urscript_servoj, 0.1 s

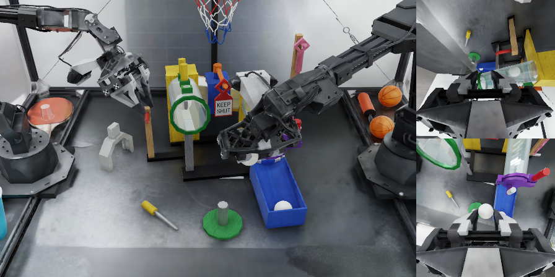R joints 33 16 -3 -29 86 111, -134 -67 176, 46 15 -87, 28 -96 -1, 38. L joints 14 -28 39 -28 55 -140, -2 159 215, -27 -51 -82, 95 -27 -15, 36. Camera -830 7 729, 81 1 -59, 1 -100 0
servoj([0.5694, 0.2764, -0.0576, -0.5067, 1.5058, 1.9448]) # right
rq_move(130) # right
servoj([0.2510, -0.4892, 0.6822, -0.4877, 0.9623, -2.4515]) # left
rq_move(138) # left

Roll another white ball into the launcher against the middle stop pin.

servoj([0.5679, 0.3360, -0.1755, -0.5940, 1.5745, 1.8886]) # right
rq_move(152) # right
servoj([0.1442, -0.4816, 0.7154, -0.4280, 0.9459, -2.4998]) # left
rq_move(136) # left
